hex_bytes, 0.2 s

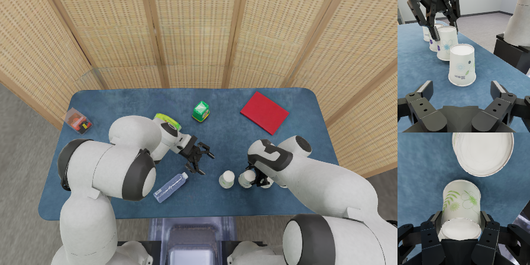R 255 952 260, -34 94 -9, 24 0 -97, 54. L 62 961 312, 79 42 -45, -50 -1 -87, 85. Camera 1041, 2 89 45, 100 -2 0

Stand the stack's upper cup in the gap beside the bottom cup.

81B8038388008008005CE800800800800800800000
